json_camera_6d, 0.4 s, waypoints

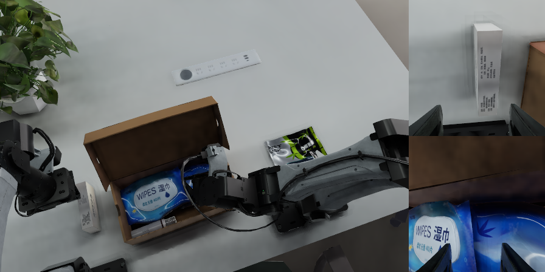R -30 110 774, -65 -12 75, 76 -12 64, 41. L -320 143 703, 7 41 91, 95 -31 6, 56. Camera 827, 0 -42 -91
{"right": {"position": [-0.030, 0.110, 0.774], "rotation": [-0.016, -0.986, -0.165, 0.761, -0.119, 0.637], "gripper": 0.041}, "left": {"position": [-0.320, 0.143, 0.703], "rotation": [-0.308, -0.858, 0.412, 0.949, -0.310, 0.064], "gripper": 0.056}}

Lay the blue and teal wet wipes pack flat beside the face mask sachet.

{"right": {"position": [-0.057, 0.114, 0.795], "rotation": [0.041, -0.987, -0.158, 0.723, -0.080, 0.687], "gripper": 0.040}, "left": {"position": [-0.320, 0.143, 0.703], "rotation": [-0.308, -0.858, 0.412, 0.949, -0.310, 0.064], "gripper": 0.056}}
